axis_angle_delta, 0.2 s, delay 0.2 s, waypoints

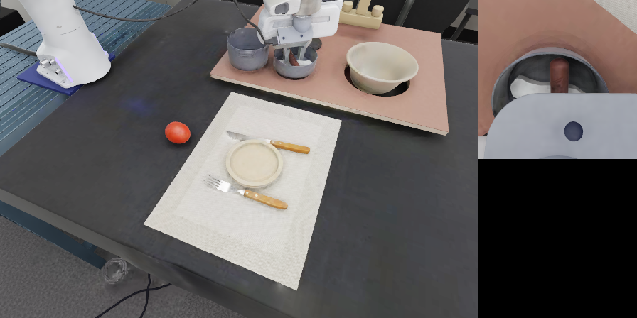R 595 194 82, 1 0 -100, -84 -55 -1, 30. Camera 713 -467 499, -24 54 -81, 92 38 -1

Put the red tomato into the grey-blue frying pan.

position: 0.1 0.0 0.4; rotation: 0.54 0.84 -0.04 0.4; gripper: 3.1
